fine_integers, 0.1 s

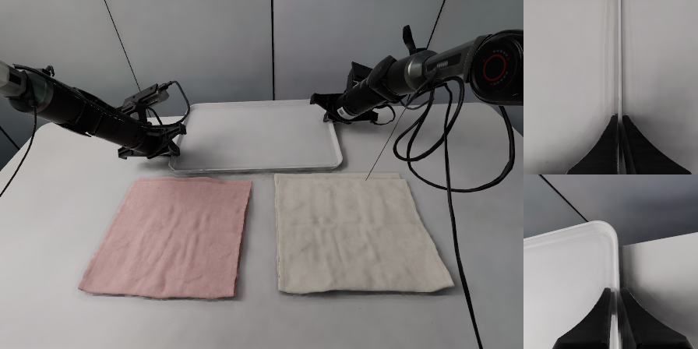R 598 -181 15, 60 29 -75, -1 -93 -36, 9. L 491 196 15, 49 -34 -80, -1 -92 38, 4. Camera -1 -26 432, 70 3 -72, 0 -100 -5
59807,-18085,1477,-26445,1817,-8751,866,49141,19624,1483,26648,1315,6985,413

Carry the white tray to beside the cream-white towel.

59724,-18056,4532,-26503,1915,-8714,0,48965,19750,4337,26750,1329,6919,0
